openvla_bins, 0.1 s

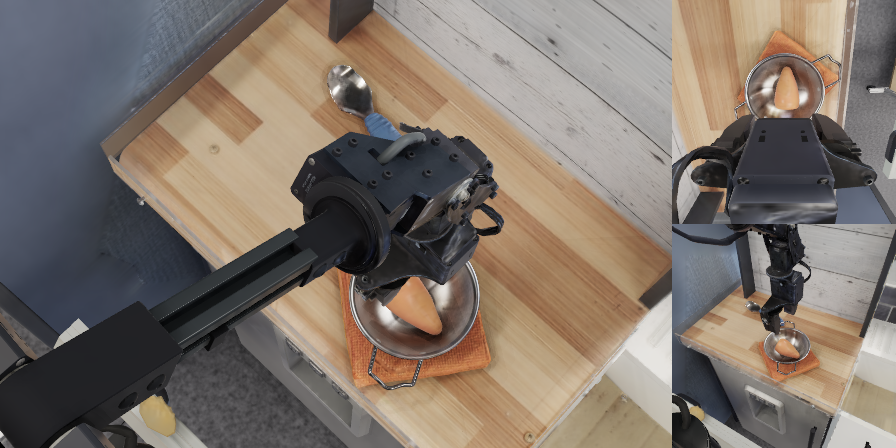R 51 22 691, 0 32 95, -72 66 -22, 50. Camera 763, 0 -33 -94

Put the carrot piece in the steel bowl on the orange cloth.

128 128 128 128 128 128 255
